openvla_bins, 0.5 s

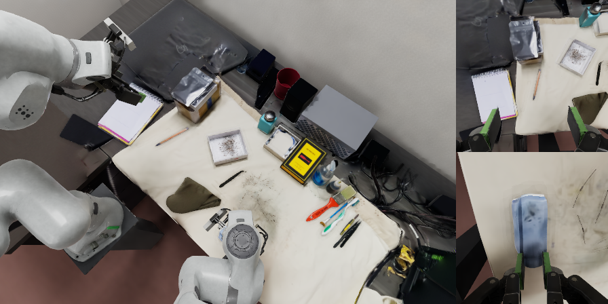R 38 305 878, 2 35 94, 69 -69 25, 26. L -247 -167 697, 30 -1 95, 72 66 -22, 87. Camera 987, 0 -33 -94

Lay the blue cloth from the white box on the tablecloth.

134 137 138 128 129 127 1 128 128 128 128 128 128 254
